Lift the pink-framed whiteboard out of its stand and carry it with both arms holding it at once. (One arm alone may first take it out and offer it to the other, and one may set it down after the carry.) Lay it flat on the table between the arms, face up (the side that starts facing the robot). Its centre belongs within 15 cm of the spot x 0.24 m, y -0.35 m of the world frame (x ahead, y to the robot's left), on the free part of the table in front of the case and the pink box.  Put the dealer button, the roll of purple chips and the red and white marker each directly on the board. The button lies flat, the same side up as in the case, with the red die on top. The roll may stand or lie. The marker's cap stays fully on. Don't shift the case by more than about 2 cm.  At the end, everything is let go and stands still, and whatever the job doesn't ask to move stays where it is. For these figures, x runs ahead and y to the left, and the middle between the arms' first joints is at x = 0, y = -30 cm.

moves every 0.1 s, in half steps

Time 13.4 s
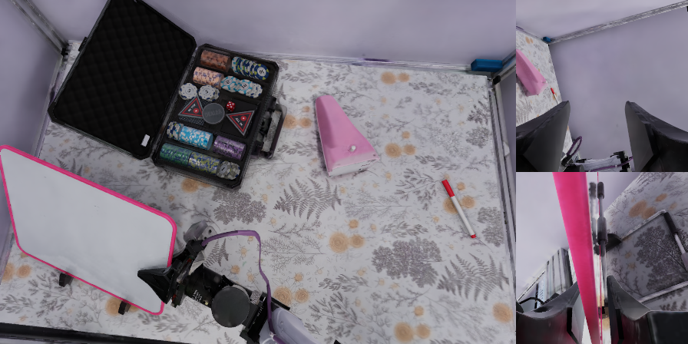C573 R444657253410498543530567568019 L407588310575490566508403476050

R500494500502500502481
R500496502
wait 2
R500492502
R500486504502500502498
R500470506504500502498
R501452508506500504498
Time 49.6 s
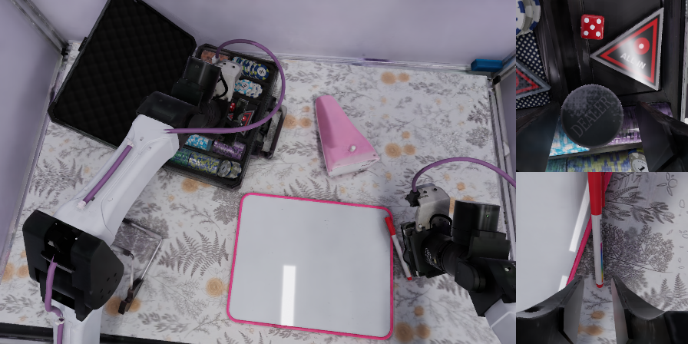C573 R576673261491594532597500526028 L476674331524586545592495460069

L498494502500498500460
L498494502500498500460
L498496502500498500460
L498498500500498500460
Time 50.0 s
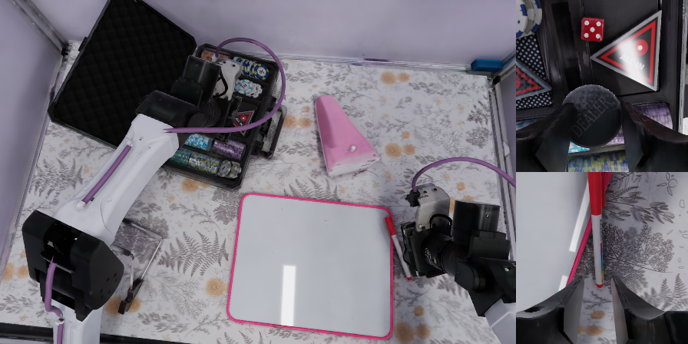C573 R576673261491594532597500526028 L476673331525585546592495460040

L498502498498498500460
L498502498498498500460
R502518496 L498496498
R504534494 L498490500
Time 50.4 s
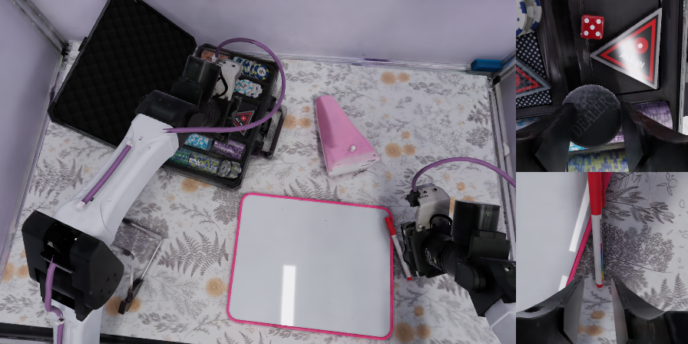C573 R576673261491594532597500526028 L476673331525586545592495460040

R504554494498500500494 L498472502
R503570492498498500494 L500458502
R502564496498498500495 L498442500504504498490
R502550502 L498438496504506498490
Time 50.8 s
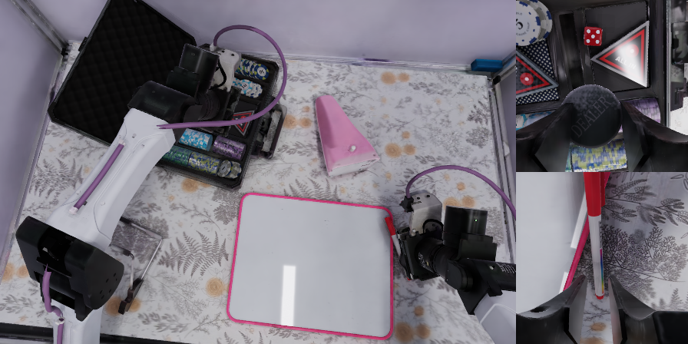C573 R576680259491595530597501525022 L476666333526584547592495460040

R501530508 L495454490502508498490
R500524506506496500500 L495448492506512498490
R500520502 L498454496508510495490
R500520496 L498458496508508497490
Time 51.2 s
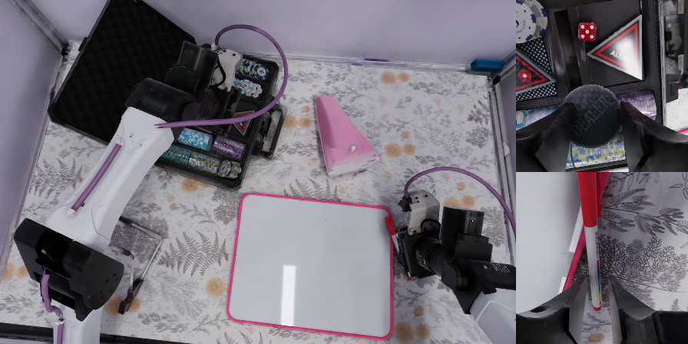C573 R577683261491594532597500525022 L477664331527585545590494457040

R498516496 L498458498508506497490
R498514496 L498458498508504497490
R498514494 L498458498508504497490
R497514492 L498458498508502495490
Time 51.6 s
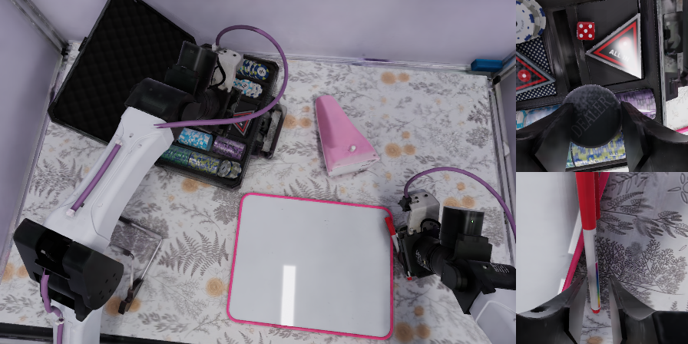C573 R577684261491594532597500526022 L477663331528585545590494456040

R497512492 L498460500508502497490
R498508496 L498470500506502498490
L498490500
L498510498
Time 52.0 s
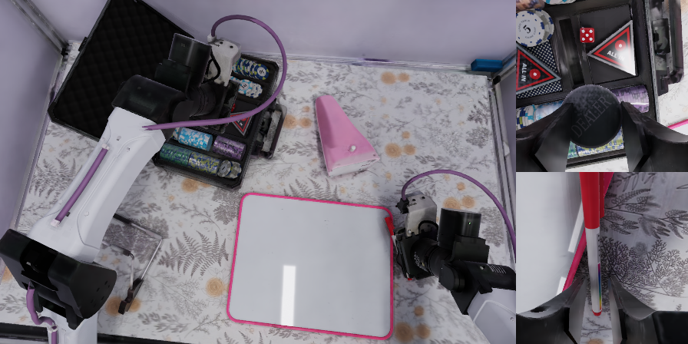C573 R577685260491594532596501527022 L477656331530582549589494455040

L500518498
L500518498
L500518498
L500518498
L500518498
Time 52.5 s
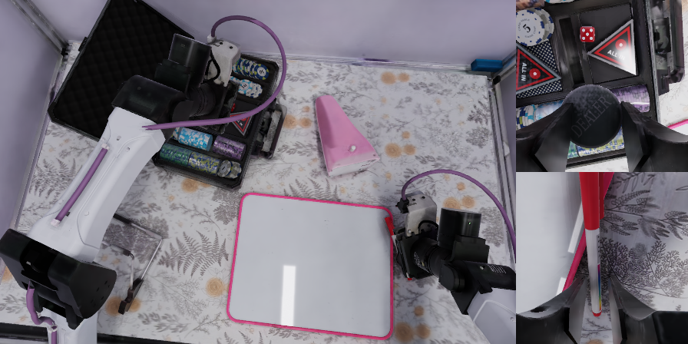C573 R577685260491594532596501527022 L476657331530582548589494455040

L500514500
L500512500
L500512502
L500510502
L509508487500502500490
L516504473502504498490
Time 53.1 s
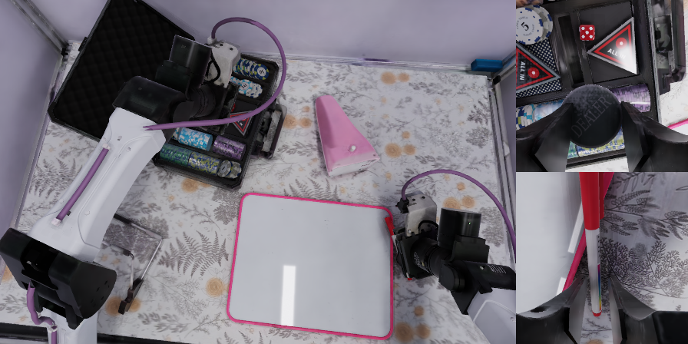C573 R577685260491594532596501527022 L476660330529583547589494455040

R500502498 L532500444508510495490
R498504498 L549468423519514491490
R498504498 L576432411535522482490
R500504498 L597416412548526475490
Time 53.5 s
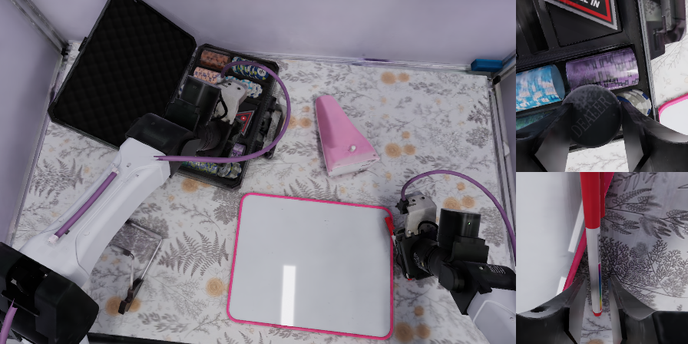C573 R577685260490594532596501527022 L479667314531585542586494449041

L599432411548528473490
L595454414546528473490
L591466418544528475490
L591468418544526475490
